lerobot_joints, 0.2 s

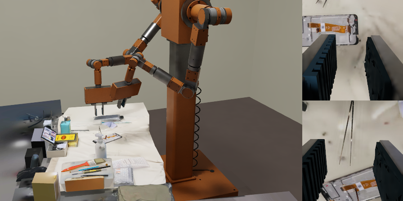R joints 135 -101 -111 -47 7 91 114, 482 -86 120, 2 1 -100, -100 1 -2, 31. L joints -91 -105 128 -110 -1 99 32, 383 62 212, 15 -40 -91, -94 -35 0, 18. Torso joints 222. Base. Camera 772 1802 887, -29 -89 -34, -95 31 0
{"right_j1.pos": 134.9, "right_j2.pos": -101.5, "right_j3.pos": -110.7, "right_j4.pos": -46.6, "right_j5.pos": 7.1, "right_j6.pos": 91.1, "right_j7.pos": 113.7, "right_grip.pos": 35, "left_j1.pos": -90.6, "left_j2.pos": -105.4, "left_j3.pos": 128.2, "left_j4.pos": -109.8, "left_j5.pos": -1.4, "left_j6.pos": 98.5, "left_j7.pos": 32.1, "left_grip.pos": 21, "t1.pos": 221.6, "forward.pos": 0.0, "left.pos": 0.0, "turn_left.pos": 0.0}

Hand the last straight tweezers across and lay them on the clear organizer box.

{"right_j1.pos": 133.8, "right_j2.pos": -100.5, "right_j3.pos": -108.8, "right_j4.pos": -40.3, "right_j5.pos": 5.6, "right_j6.pos": 84.1, "right_j7.pos": 115.6, "right_grip.pos": 37, "left_j1.pos": -90.6, "left_j2.pos": -105.4, "left_j3.pos": 128.2, "left_j4.pos": -109.8, "left_j5.pos": -1.4, "left_j6.pos": 98.5, "left_j7.pos": 32.1, "left_grip.pos": 21, "t1.pos": 221.6, "forward.pos": 0.0, "left.pos": 0.0, "turn_left.pos": 0.0}
